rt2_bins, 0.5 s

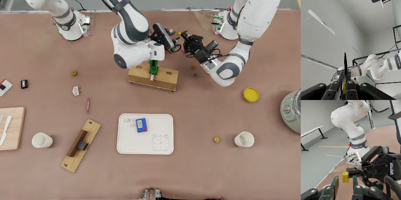R 246 124 275, -63 69 -36, 78 55 -29, 26. L 215 169 246, -60 -70 37, 0 -47 -88, 4. Camera 852 20 1050, -33 -2 -94, -1 100 -2

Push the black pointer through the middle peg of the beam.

0 122 134 125 127 128 126 176 128 128 127 129 128 128 255
